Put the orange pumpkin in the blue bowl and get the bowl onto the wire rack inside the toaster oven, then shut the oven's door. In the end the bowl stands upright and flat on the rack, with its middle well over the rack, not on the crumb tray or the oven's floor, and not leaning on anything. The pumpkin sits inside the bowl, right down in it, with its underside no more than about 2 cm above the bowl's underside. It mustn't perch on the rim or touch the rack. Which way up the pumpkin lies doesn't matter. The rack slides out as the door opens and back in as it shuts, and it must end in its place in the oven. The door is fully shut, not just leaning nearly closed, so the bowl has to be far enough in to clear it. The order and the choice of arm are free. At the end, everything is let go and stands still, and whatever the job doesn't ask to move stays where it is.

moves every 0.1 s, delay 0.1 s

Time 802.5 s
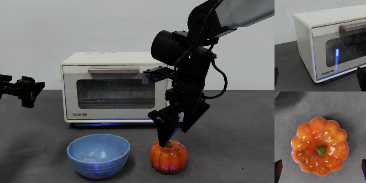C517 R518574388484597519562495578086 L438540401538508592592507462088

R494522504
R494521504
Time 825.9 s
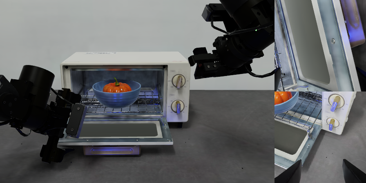C517 R534540398473560575593496536044 L462574410533558574476582447082

R502495499 L500499502
R502495499
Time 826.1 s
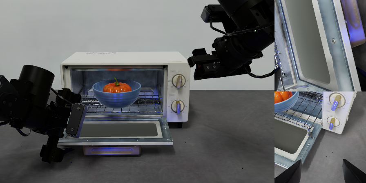C517 R534540398473560575593495537044 L462574410533558575477582447082

R501495500
R501497500
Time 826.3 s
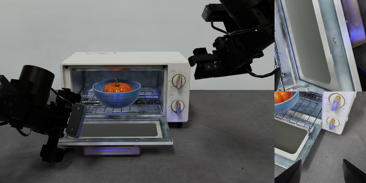C517 R534540398473560575593496537044 L462574410533558575476582447082

R501498500
hold
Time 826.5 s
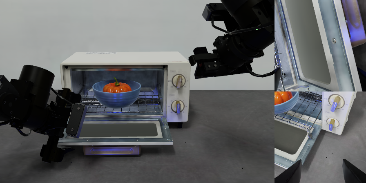C517 R534539398473560576593496537044 L462574410533558575476582447082

hold
hold
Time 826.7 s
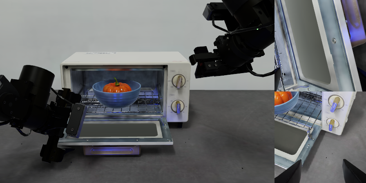C517 R534539398473559576593496537044 L462574410533558575476582447082

L500486501
L499474502501498500500
L498463506497496502476
